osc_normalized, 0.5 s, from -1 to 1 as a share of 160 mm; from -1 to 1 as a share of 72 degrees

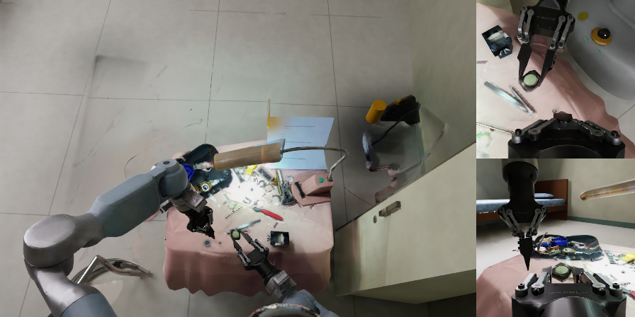R 421 61 75, 76 62 -21, 63 -78 0, 31. L 415 135 60, -29 -38 -88, -80 60 0, 0. Camera 50 53 1289, 47 1 -88, 3 -100 1

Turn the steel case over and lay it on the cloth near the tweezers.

[-0.003, 0.090, 0.008, -0.458, -0.406, 0.120, 0.70, -0.001, 0.005, -0.001, 0.000, 0.000, 0.002, 1.00]
